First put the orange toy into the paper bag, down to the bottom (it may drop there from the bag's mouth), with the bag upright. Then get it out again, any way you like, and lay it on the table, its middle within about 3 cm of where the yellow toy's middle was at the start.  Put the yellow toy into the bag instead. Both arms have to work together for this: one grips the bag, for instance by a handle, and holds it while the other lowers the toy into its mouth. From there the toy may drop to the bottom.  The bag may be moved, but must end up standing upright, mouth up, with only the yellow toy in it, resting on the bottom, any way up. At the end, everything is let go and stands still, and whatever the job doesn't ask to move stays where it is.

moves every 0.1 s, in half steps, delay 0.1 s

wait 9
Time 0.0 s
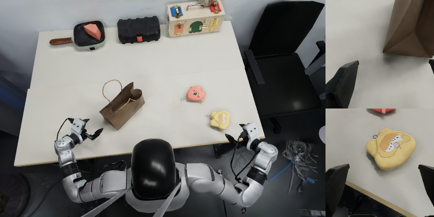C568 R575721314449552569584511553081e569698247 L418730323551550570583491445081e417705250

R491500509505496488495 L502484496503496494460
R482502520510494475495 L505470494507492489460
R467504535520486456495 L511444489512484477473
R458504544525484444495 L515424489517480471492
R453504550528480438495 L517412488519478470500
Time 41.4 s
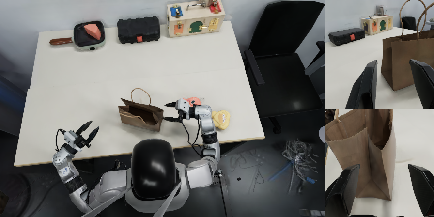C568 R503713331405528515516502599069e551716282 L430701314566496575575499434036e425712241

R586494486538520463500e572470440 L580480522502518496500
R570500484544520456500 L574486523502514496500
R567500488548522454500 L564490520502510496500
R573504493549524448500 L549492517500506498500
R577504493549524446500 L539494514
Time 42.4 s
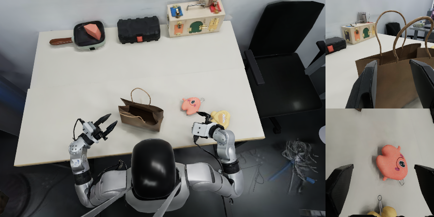C568 R535720323452558566521435573071e563710251 L447697320573494568568499427036e425714245

R581502492548524442500
R592508485546522442500
R602518479542522442500
R609528474528514456500
R605532474515506471500
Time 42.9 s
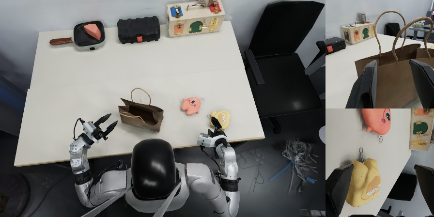C568 R555723320487545588502411546071e557708236 L448697320573494568568499426036e425714246

R585530476505500486500
R568524478503502494500
R544512484
R525504488
R513498491
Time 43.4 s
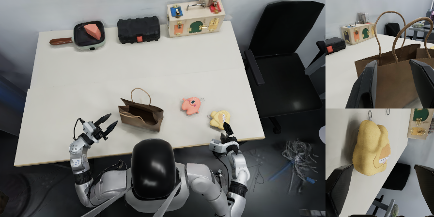C568 R566728317489543589498410543071e558705233 L448697320573494568568499426036e425714246

R511498493
R511498493
R511498493
R509498495
R506498497
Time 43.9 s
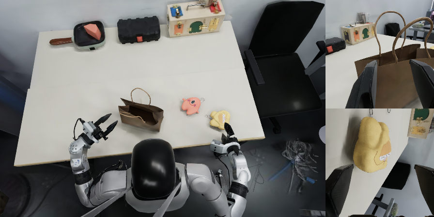C568 R567728316490544589497410544071e558705233 L448697320573494568568499426036e425714246

hold
hold
hold
hold
R500512504
R501524506
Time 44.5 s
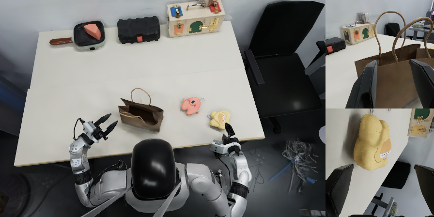C568 R568728316490544589497410544071e558705233 L448697320573494568568499426036e425714246

R501536508
R499542506
R499542508
R499542508
R496528526
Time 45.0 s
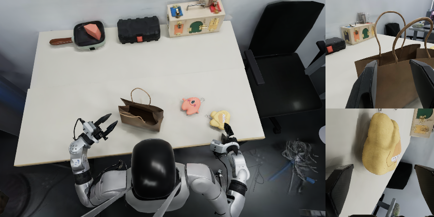C568 R568735318490543590497410543071e558708236 L448697320573494568568499426036e425714246

R492516543
R495508536
R497510532
R495510530
R493508533
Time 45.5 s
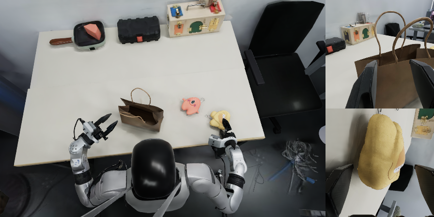C568 R567737326489543590498410543071e559711242 L448697320573494568568499426036e425714246

R495508528
R496508524
R496508520
R497508516
R497512512496498498495
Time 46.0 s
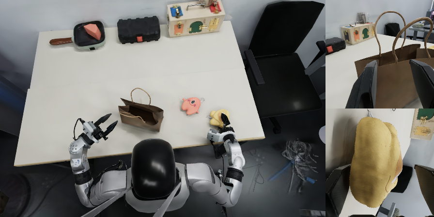C568 R567737331490543590498410543071e560712246 L448697320573494568568499426036e425714246

R495516508496498498495
R496518502496498498495
R496518500496498498495
R496518498496498498495
R496516498496498498495
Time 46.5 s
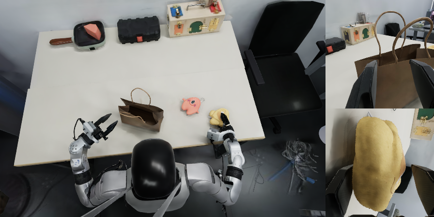C568 R567738332489542590498409542061e560713248 L448697320573494568568499426036e425714246

R496514498494500499495
R496512498494500499495
R496510500496500500495
R494510499496498498495
R494506499498498498495
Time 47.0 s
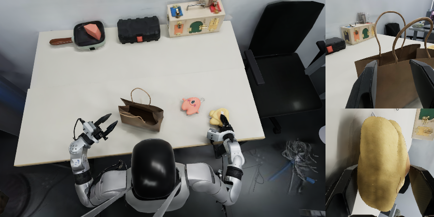C568 R567739332490543590498410543051e560713248 L448697320573494568568499426036e425714246

R496504500498498500495
R496502500498500500495
R498500500500500500495
R498500500500500500495
R500498502500498500495
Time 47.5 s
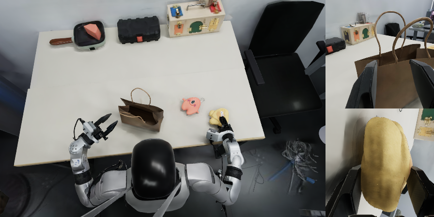C568 R567740332490545589497411545043e559713248 L448697320573494568568499426036e425714246

R500498502502500500495
R500498500500500500495
R502498500502500500495
R502498500500500500495
R502498500500500500507
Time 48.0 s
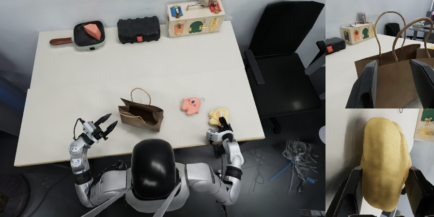C568 R566740332489545589497410544039e560713248 L448697320573494568568499426036e425714246

hold
hold
hold
hold
R502482500 L511500507500502500500
R502464500 L521500514
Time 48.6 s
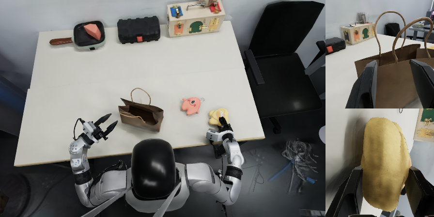C568 R566740332489545589497411545039e560713248 L448697320573494568568499426036e425714246

R500438502 L526500519
R497420506 L528504519
R480426502499496512500 L528504519
R466440499494492524500 L528504519
R442440493484484539500 L528502521
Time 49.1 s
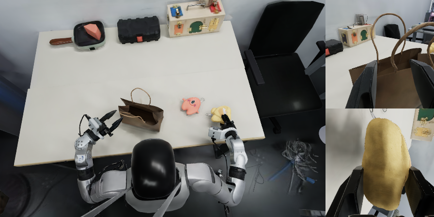C568 R565728331486548586501413549039e563709248 L454696324574493567567499426036e426715250

R431434489477480548500 L528502521
R419424488475478556500 L519504514
R417424486472478560500 L510504505
R417428484470478559500 L504504502
R417430482470480559500
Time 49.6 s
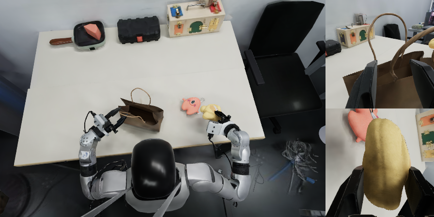C568 R549713329453553571523430568038e567705253 L457696327574494567567499426036e426716253

R415436482470480559500 L502502500500502500464
R415442482468480559500 L500502500500500500464
R413448482469478557500 L500500502500500500478
R412454480467478557500
R410460477467478557500
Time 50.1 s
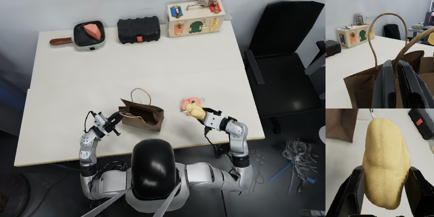C568 R530701325423539550535461585038e569704262 L458696327574493567567499426004e426716253

R410464479467478555500
R408466479467478555500
R407468481465478557500
R417474482469480549500
R425476485472482544500
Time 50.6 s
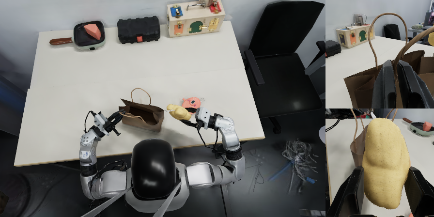C568 R513693321406515531530494595038e566707269 L458696327574493567567499426004e426716253

R443482487479486532500
R455486490486490525500
R474492496493494513500
R486494499497498506500e499498506
R494496501e504494502
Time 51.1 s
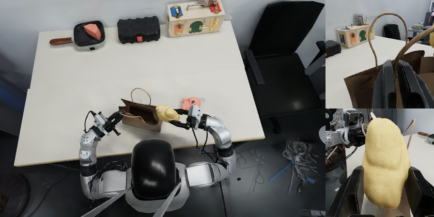C568 R503691319402499522522512597038e561712273 L458696327574493567567499426004e426716253

R498494504
R498494504
R498494504
R498496504
hold
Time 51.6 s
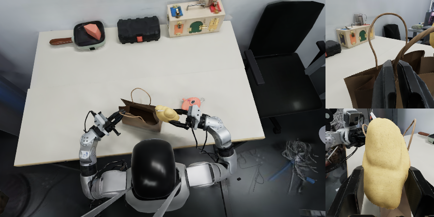C568 R502690319403499522522512597038e561711274 L458696327574493567567499426004e426716253

hold
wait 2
R482498504500500498500
R463498511
R438500514497498494500
R424504515495498491500
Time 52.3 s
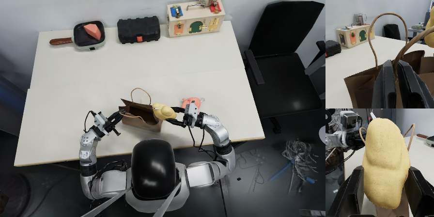C568 R497689322403498523522511597038e559711279 L458696327574493567567499426004e426716253

R435508510495498491500
R435512510495498489500
R430510514495500489500
R438506514495500491500
R451524513489500485500
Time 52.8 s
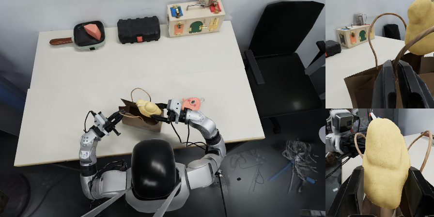C568 R481688325402504522522512597038e552711290 L458696327574493567567499426004e426716253

R461534510490500481500
R471530507492500483500
R484532504492500483500
R492532503492500483500
R494530501492500483500
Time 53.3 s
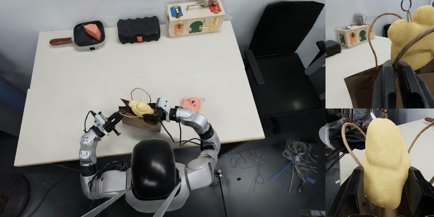C568 R476694326404516521524515596038e547709295 L458696327574493567567499426004e426716253

R496518500495500489500
R498514500497500492500
R498514500497500492500
R498516502497500490500
R496516500497498490500
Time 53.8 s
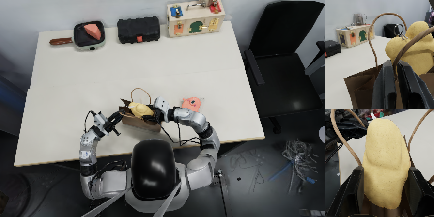C568 R475699326405525520525518595038e547708296 L458696327574493567567499426004e426716253

R496516500497498490500
R498512500497500494500
R500506500
hold
hold
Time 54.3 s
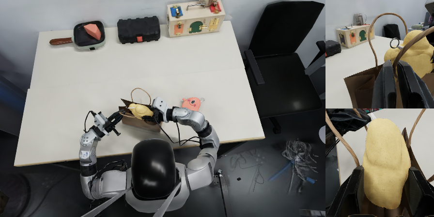C568 R475702326407530519526519595038e546708297 L458696327574494567567499426004e426716253

hold
R496498504
R491498509
R491498509
R493498507502500498514
R498498504502500500512
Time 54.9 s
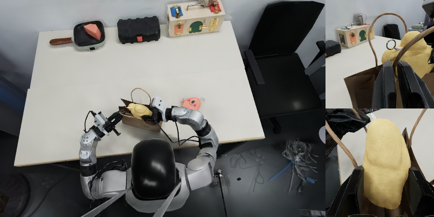C568 R474702328407531520526520594043e545707298 L458696327574494567567499426004e426716253

R498498500502498500506
R496498496
R496498498
R496498498
R496498498
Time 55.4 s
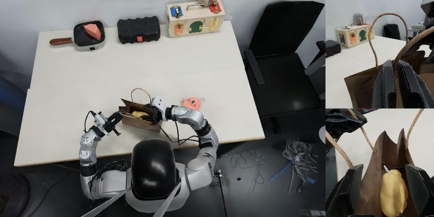C568 R474702328407531520526519595048e545707298 L458696327574494567567499426004e426716253

R498498498
R498498498
R498498498
R498498498
R498498498
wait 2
R521494494508504501495 L500500498500500500533
R541492490514508501495 L500500498500500500533
R579488489524514502495 L500492500506500501523
R601482489532518503495 L500486500508500501505
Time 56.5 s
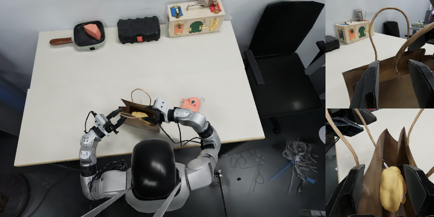C568 R480702325407529522527514595043e549708294 L458698327574495567567497426035e426716253

R622492487526516502495 L491490493506500501500
R500500500500500500500 L500500500500500500500
R500500500500500500500 L500500500
R496510496
R532524501497508494500
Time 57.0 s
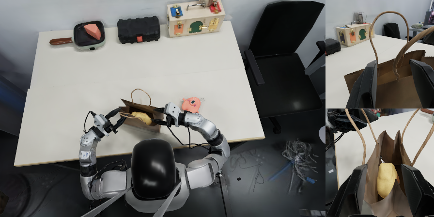C568 R489702322407527525529511595038e556709287 L457697327574494567567498426036e426716252

R509496507504506498500
R509502509502506498500
R509504511502508496500
R509504511500508496500
R507504509500506498500
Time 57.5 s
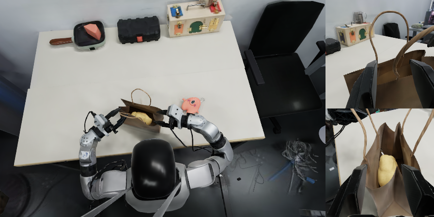C568 R489701322407525525528509595038e559709284 L457697327574495567567498426036e426716252

R506504505
hold
hold
hold
R530498499 L491500491
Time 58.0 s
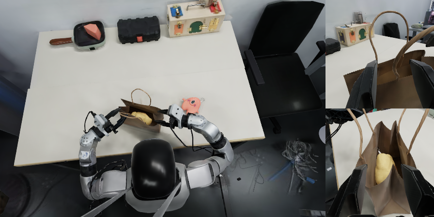C568 R490702323407526527530509595038e560708283 L457697327574495567567498426036e426716252

R559496495 L483502484
R597508515499506492512 L468500473
R617516535499508488512 L461498468
R614540571498516476507 L453498463504498500540
R598560592497520470500 L453496461504500500540
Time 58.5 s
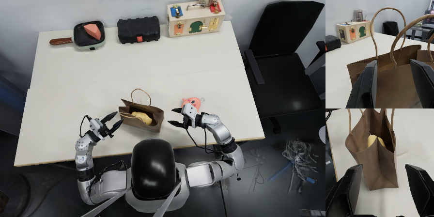C568 R509706327411534530535509593049e566703278 L451699321574495567567497425049e426715247

R589578605491524465500 L457496466504500500531
R589588605489526463500 L463496470502500500512
R582582594489524465500 L470498477
R573578579489520467500 L476498482
R557562560490516475500 L485498491
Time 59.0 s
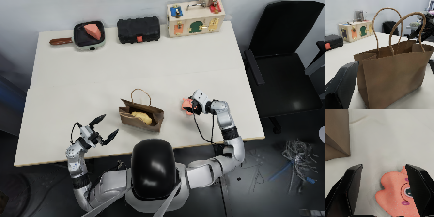C568 R526721349429557542552502586050e565699285 L445699315575495566566498425080e426713242

R544550544492512481500 L490498495
R526526525497506488500 L494498499
R513510509499502494500 L494498499
L496500500
R500494502 L496498500
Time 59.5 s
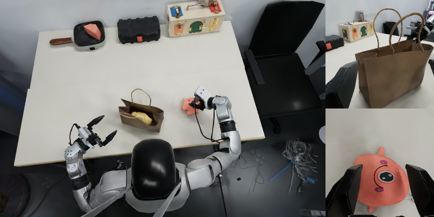C568 R532728353436564542556501583050e563698289 L444698314575495566566498425080e425713241

R500494504
R500494504
R500494504
R500496502
hold
